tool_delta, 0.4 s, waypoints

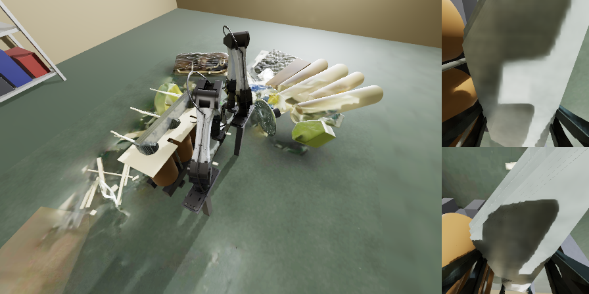R 54 803 849, -14 97 -21, 92 5 -39, 76. L -36 812 636, -4 100 2, 92 4 -38, 76. Camera 1076, 0 81 59, 100 0 0

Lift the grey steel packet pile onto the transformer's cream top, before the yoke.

R459483404506501501460 L487485391504503502459
